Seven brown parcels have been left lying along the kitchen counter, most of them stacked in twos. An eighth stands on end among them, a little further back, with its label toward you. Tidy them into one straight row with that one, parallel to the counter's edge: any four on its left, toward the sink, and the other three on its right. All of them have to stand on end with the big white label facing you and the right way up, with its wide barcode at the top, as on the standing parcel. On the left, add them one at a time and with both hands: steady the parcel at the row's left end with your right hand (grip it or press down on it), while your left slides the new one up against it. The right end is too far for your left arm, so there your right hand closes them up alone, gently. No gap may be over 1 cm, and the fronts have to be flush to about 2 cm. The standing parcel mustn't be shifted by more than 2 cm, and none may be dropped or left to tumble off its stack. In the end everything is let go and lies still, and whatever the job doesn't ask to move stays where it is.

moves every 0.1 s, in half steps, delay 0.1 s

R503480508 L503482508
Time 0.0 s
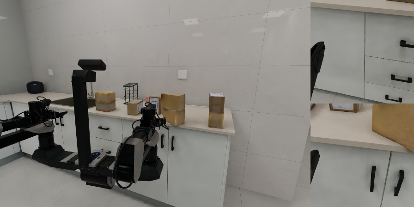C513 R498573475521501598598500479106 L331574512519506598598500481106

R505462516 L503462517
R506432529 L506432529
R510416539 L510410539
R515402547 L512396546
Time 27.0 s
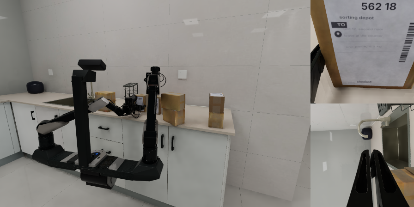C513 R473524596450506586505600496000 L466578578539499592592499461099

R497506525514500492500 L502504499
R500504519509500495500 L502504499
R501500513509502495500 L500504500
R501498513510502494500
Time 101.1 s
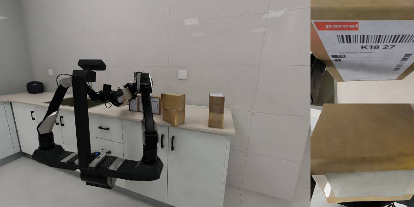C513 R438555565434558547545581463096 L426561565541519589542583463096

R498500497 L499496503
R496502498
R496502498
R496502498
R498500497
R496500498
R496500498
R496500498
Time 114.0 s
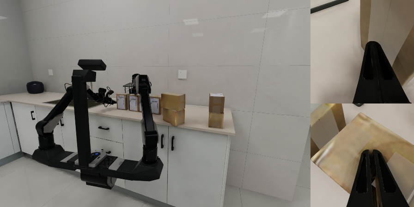C513 R454556590479546586597500524000 L414581608578531555557500418000

R501522497493500500500 L521498492
R501522497494500499500 L519498493
R499522498494500499500 L519498493
R499522498493500497500 L523498488
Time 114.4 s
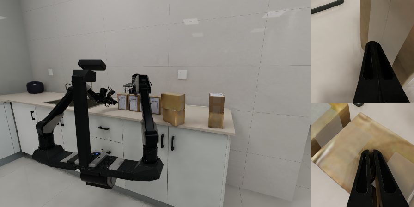C513 R454556590479546586597500524000 L417581607578530555557500418000

R501522497493498497500 L523498488
R499522498494498499500 L521500489
R499522498494500499500 L516500492
R499522498493500500500 L510500494
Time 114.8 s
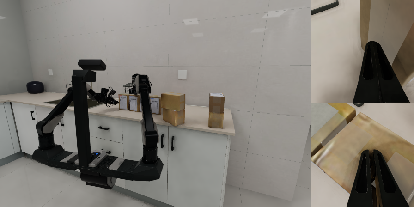C513 R454556590479546586597500524000 L419581606578530555557500418000

R500522496493500497500 L509500495
R499522498493498497500 L507498496
R498522497494498499500 L509498495
R499522498494500499500 L509498495
R501522497492500498500 L507500496
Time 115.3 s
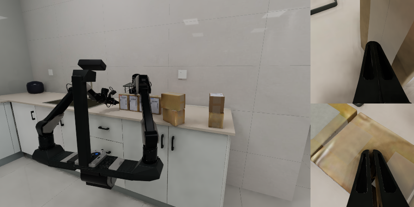C513 R454556590479546586597500524000 L419581606578530555557501418000

R498522497493500497500 L503500498
R499522498494500499500
R499522498494498499500
R499522498494498499500
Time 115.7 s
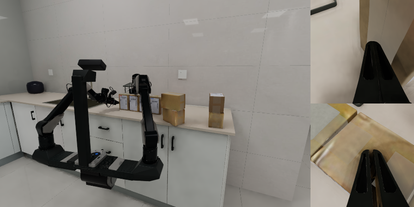C513 R454556590479546586597500524000 L420581606578530555557501418000

R498522497494500499500
R498522497493500500500
R498522497492498498500
R498522497493498497500
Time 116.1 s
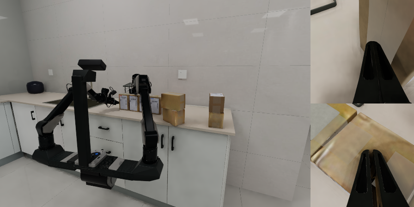C513 R454556590479546586597501524000 L420581606578530555557501418000

R499522498494500499500
R499522498494500499500
R499522498493500497500
R499522498493498497500
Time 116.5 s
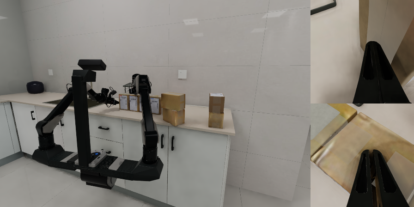C513 R454556590479546586597500524000 L420581606578530555557501418000

R499498498494498499500 L488498503
R499474498494500499500 L474498507
R503460493 L452490499
R505448492503504501500 L435484491
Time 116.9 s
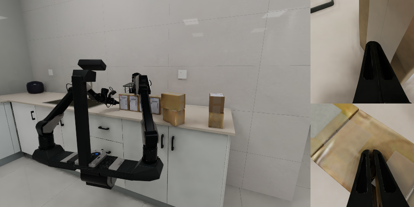C513 R454556588479552582597501525000 L418581605579531552555499417000

R518438472506510501500 L430474482
R526430455509514504500 L434470477
R522430460512510504500 L452480483
R522424456517510504500 L464476480
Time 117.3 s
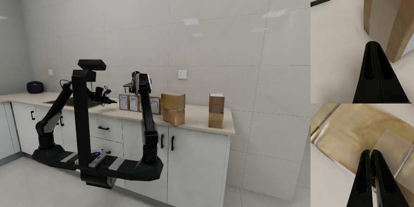C513 R458554580485558580598501518000 L408577600579530553556500417000

R527426448517514504500 L468472471502496503500
R531428436514514503500 L468464463
R531424436515514505500 L469454458
R533430435515516505500 L472452451
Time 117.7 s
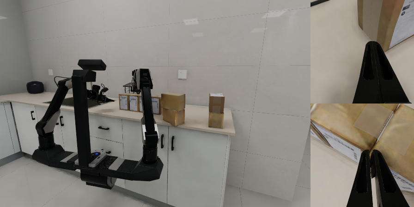C513 R464552569493559580600501508000 L404571592579531553556500417000

R531436436515516505500 L474452446500494500500
R517442463517508504500 L483468466
R519446462517510504500 L488468465
R529454452515516505500 L487466456499496498500
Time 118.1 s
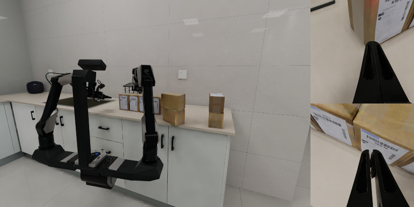C513 R469550559500559580600501499000 L401564584578531554557501418000

R532456438512516504500 L488450442
R519448462515510505500 L490462464
R520454464515510505500 L491464466502498496500
R527464453512516504500 L489466460
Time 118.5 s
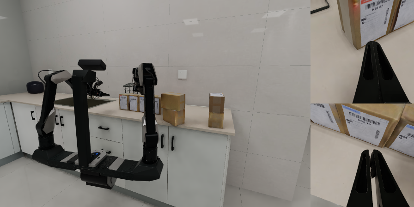C513 R474550548507561579600501490000 L400556575579529554557499418000

R533468440511520503500 L490452445502496496500
R518458465515512505500 L491462466
R519464467515512505500 L491464466502498496540
R529474456514520503500 L489464460502498496540
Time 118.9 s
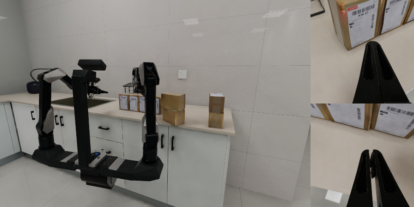C513 R479552539517562576598500479000 L400549567579526555557498418010

R534478441513522502500 L488446446507500496540
R517468466514512503500 L488462465505498497540
R519470470515514502500 L486466466505498497540
R530478460517522501500 L484464458506498499540
